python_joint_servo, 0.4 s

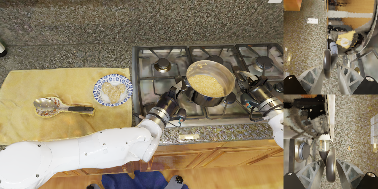R joints 46 -22 -87 -76 15 -21 -33, 615 -490 169, 98 20 -10, 10 2 100, 18. L joints -4 -76 24 -95 -21 38 23, 589 -221 168, 77 -63 -10, -8 6 -99, 22. Camera 171 -8 770, 54 -7 -84, -10 -99 2
right.servo_j([0.803, -0.376, -1.526, -1.334, 0.255, -0.368, -0.581])
right.gripper.move(0.018)
left.servo_j([-0.074, -1.330, 0.410, -1.652, -0.360, 0.659, 0.402])
left.gripper.move(0.022)

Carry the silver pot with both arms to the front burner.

right.servo_j([0.746, -0.352, -1.515, -1.157, 0.271, -0.496, -0.603])
right.gripper.move(0.000)
left.servo_j([-0.049, -1.506, 0.379, -1.465, -0.354, 0.615, 0.379])
left.gripper.move(0.000)
